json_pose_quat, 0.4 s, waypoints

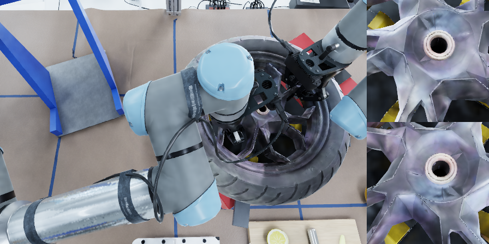R 488 -320 215, -10 17 -98, 88 47 -1, 14. L 405 -140 217, 7 -18 -98, -93 -37 0, 14. Camera 211 -19 794, 33 -2 -94, -3 -100 1
{"right": {"position": [0.488, -0.320, 0.215], "rotation": [0.089, -0.514, -0.852, -0.047], "gripper": 0.014}, "left": {"position": [0.405, -0.140, 0.217], "rotation": [0.054, 0.822, -0.561, 0.080], "gripper": 0.014}}

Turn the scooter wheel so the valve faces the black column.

{"right": {"position": [0.489, -0.316, 0.211], "rotation": [0.090, -0.510, -0.854, -0.050], "gripper": 0.000}, "left": {"position": [0.405, -0.142, 0.213], "rotation": [0.056, 0.823, -0.559, 0.085], "gripper": 0.000}}
